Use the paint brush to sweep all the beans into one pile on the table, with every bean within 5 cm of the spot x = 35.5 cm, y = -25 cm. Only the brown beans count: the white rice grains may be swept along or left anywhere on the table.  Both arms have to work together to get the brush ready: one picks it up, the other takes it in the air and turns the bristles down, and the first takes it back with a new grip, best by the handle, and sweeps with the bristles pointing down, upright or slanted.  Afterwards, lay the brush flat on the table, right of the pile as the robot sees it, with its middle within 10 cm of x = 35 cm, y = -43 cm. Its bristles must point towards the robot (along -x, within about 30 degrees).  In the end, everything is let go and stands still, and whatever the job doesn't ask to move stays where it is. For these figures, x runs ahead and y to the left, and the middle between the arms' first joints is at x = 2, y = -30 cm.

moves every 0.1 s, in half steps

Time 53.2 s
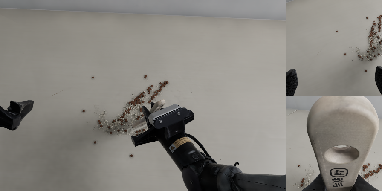C565 R506675319454533582588512545019 L432640311526575561591501459098

R509512419501518490490
R507516417499520486490
R508520421499520484490
R508524423495524480490
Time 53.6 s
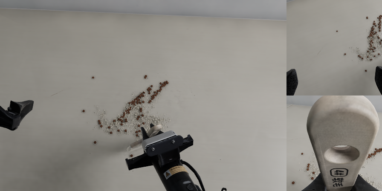C565 R505676305463536585593508537019 L432640311526575561591501459098

R502526426493526478490
R505542450495520482490
R510556473499512486490
R503542520504506492490
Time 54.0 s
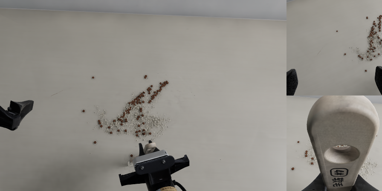C565 R505681298473541587596503528019 L432640311526575561591501459098

R493522552506502496490
R484512575506500496490
R479512581506498496490
R481514559504498496490
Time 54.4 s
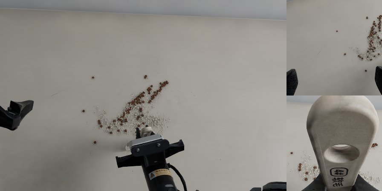C565 R502681309474537589596502527019 L432640311526575561591501459098

R479514557502498496490
R478512563502498496490
R483512555
R485514549502496494490
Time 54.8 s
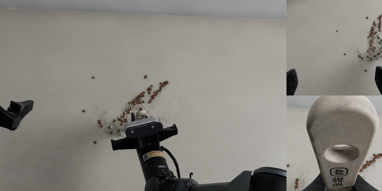C565 R499681319474536590596503526019 L432640311526575561591501459098

R485516545502496494490
R484516543502496494490
R490516531502498494490
R495492514500498494490
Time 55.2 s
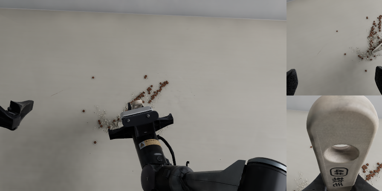C565 R497681326474534590596503527019 L432640311526575561591501459098

R498470504498498494490
R500474500498498494490
R504482500
R504498500
